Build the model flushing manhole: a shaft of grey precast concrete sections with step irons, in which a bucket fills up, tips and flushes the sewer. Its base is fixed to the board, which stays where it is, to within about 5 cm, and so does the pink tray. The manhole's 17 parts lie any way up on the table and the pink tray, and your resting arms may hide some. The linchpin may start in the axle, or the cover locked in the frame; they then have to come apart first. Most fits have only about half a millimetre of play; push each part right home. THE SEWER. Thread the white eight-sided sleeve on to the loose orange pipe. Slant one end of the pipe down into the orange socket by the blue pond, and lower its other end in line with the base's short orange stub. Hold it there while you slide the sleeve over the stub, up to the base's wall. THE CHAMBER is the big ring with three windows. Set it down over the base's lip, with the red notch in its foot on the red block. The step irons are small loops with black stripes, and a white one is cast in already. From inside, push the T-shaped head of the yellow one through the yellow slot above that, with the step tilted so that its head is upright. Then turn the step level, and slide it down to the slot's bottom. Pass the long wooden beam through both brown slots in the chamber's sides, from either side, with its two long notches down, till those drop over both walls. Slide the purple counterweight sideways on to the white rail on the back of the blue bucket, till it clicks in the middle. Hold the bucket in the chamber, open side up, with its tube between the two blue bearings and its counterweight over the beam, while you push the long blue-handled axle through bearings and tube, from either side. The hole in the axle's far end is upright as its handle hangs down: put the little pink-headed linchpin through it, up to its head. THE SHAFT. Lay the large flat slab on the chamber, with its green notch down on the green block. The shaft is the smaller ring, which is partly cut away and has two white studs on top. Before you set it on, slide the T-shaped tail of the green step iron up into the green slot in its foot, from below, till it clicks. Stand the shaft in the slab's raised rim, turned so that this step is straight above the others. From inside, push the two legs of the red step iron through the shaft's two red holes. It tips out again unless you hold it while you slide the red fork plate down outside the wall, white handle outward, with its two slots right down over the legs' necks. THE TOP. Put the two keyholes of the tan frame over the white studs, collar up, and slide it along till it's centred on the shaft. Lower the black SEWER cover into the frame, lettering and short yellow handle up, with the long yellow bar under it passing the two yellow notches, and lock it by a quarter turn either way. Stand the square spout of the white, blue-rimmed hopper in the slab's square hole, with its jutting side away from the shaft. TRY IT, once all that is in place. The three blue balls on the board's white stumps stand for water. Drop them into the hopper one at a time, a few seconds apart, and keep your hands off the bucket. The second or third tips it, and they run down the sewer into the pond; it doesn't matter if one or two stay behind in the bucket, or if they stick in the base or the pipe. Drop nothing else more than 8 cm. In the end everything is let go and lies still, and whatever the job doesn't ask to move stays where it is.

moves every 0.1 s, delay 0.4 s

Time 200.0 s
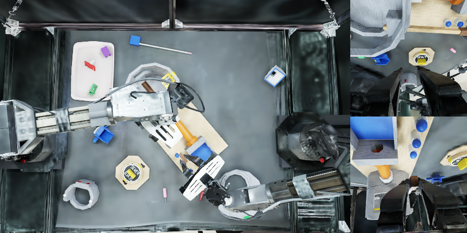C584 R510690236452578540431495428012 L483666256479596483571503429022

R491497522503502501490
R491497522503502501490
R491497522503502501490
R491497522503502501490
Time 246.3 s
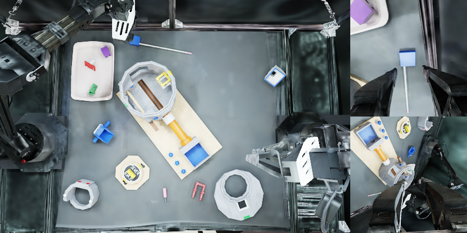C584 R542625241430571492433431474025 L465700343499600500516500599042

hold
hold
hold
L500505499
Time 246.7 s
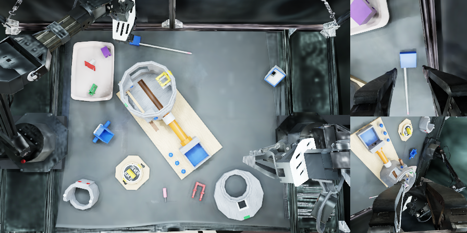C584 R541626240431572491432431474025 L465701343498600499516501599042

L499511499
L499516500
L499516500
L499514500
L499511499
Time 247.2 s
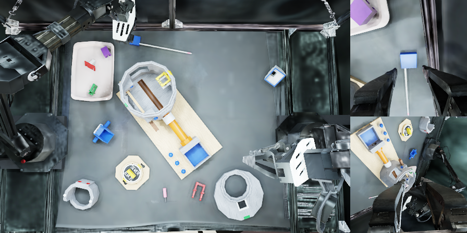C584 R541626241431572491432431474025 L465702342498600499516501599042

L498508500
L499506500
L499508500
L499510499
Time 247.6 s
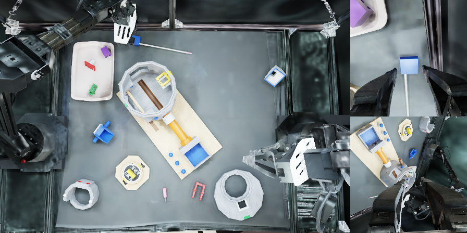C584 R541626241431572491432431474025 L465707342499600499516501599042

L499509500
L499505501
L498502500
hold
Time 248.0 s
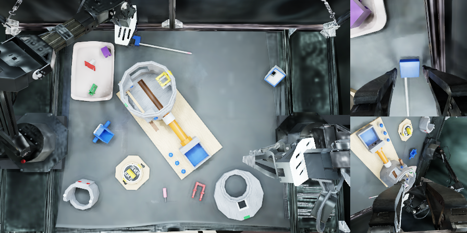C584 R541626241431572491432431474025 L465709342498600499516501599042

hold
hold
hold
hold
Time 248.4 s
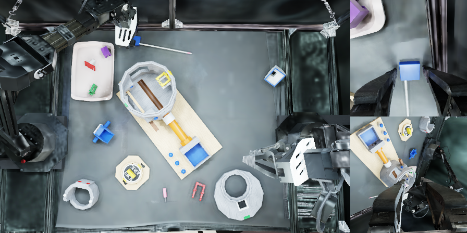C584 R541626241431572491432431474025 L465711342498600499516502599042

L500500500500501500460
L500500500500501500460
L500500500500501500466
L500500500500500500466
L500500500500500500466
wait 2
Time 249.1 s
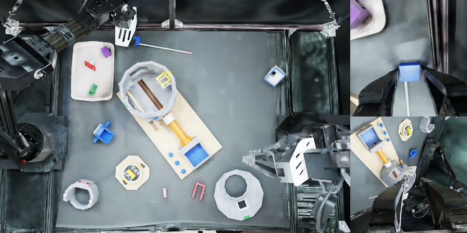C584 R541626241431572491432431474025 L465711342498600499516502599034

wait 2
L501496500
L502493500
L504487499500499498490
L506481498500499496490
L519465487497495488490
L530452476493491481490
L541445466490486474490
L547444460487483470490
L548441461486480468490
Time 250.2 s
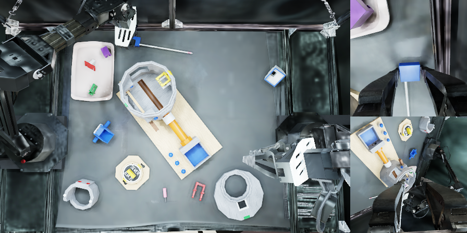C584 R541626241431572491432431474025 L466707340502600496514504599034

L546437463485479468490
L541433467484479468490
L537430469483478469490
R490497502495505498500 L529432464479480472490
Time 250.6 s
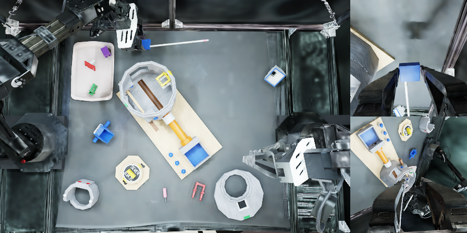C584 R541626241431572491432431474025 L480690328536592486498516599034

R479492504490511496500 L523433458476483474490
R460490509483520493500 L513452442474495483490
R447488511477526492500 L505470429473505490490
R438494516474530490500 L496482421473512496490
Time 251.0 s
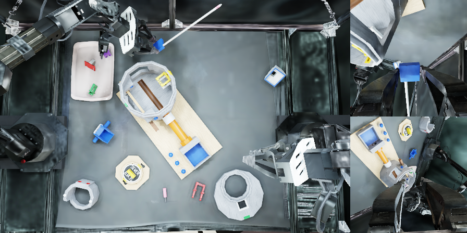C584 R541626241431572491432431476025 L492668318570570484482539590034

R434497520472532490500 L491484419474515499490
R433504525472533490500 L486483421474516500490
R433509527473533491500 L482481422474516500490
R438517526476529492500 L478480426475516501490
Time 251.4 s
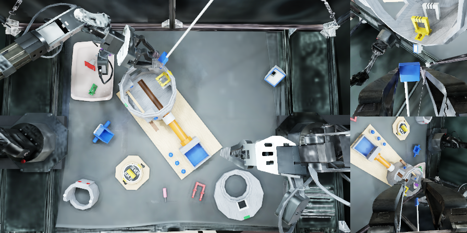C584 R524625244437577492423439516025 L493656296578552465489567574034

R443523525479526494500 L475478430475516501490
R457523517486517496500 L478481445479514501490
R470518509492511499500 L482483458483511501490
R483505502496505501500 L491489477489506501490
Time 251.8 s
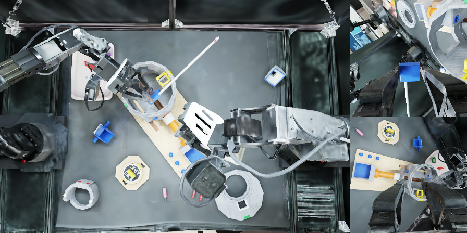C584 R500631253445583491433463564025 L486651270568538437501585553034

R493494500499502503500 L498494489494502500490
R498489499500500503500 L501497495496500500490
R500488499500500503500 L502498497497500500490
R500488499500500503500 L502498497
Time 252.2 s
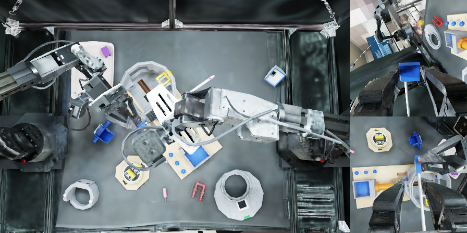C584 R488641257449585489443476579025 L479645254558526422507593536034

R500489498 L503498497
R501490498 L502498498
R501491500
R501493500
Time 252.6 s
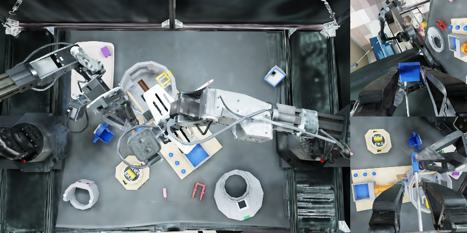C584 R488641257449585489444476579025 L479645254558525422507593535034

R501493499
R501495499
R501497500
hold
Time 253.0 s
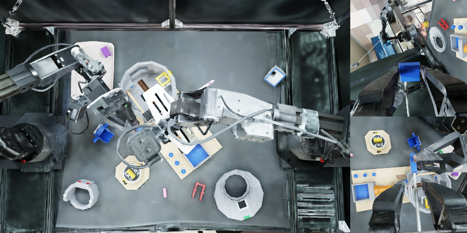C584 R488640257447584489444475579025 L479644253558523422507594533034

hold
hold
hold
R496506500
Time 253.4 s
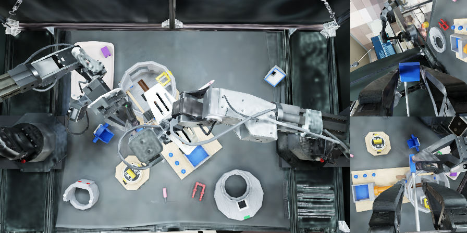C584 R488639257447584489444475579025 L480645253558523422507594533034

R493512499500502500500
R490515498
R490521497500502499500
R491525498500501497500
R493525498500501496500
R496522499500500496500
